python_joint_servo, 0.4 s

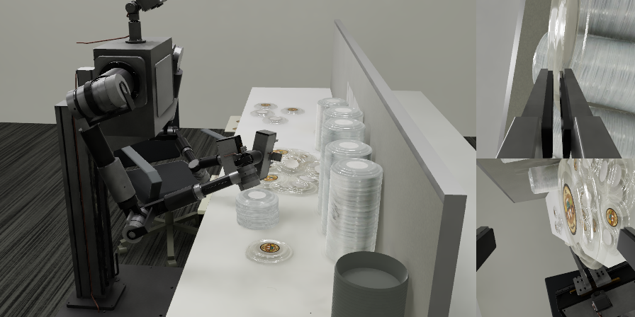R joints 111 -94 -90 -94 69 81 35, 463 -26 283, 26 94 -21, -18 -17 -97, 71. L joints -74 -75 150 -101 128 54 -35, 415 124 229, 91 -25 32, 27 -21 -94, 3. Camera 531 -1775 894, -10 93 -34, 99 11 0
right.servo_j([1.930, -1.633, -1.578, -1.639, 1.198, 1.415, 0.614])
right.gripper.move(0.071)
left.servo_j([-1.298, -1.302, 2.619, -1.768, 2.230, 0.944, -0.610])
left.gripper.move(0.003)

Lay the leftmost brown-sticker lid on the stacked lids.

right.servo_j([1.935, -1.639, -1.583, -1.639, 1.191, 1.413, 0.617])
right.gripper.move(0.070)
left.servo_j([-1.278, -1.327, 2.595, -1.771, 2.251, 0.920, -0.620])
left.gripper.move(0.000)
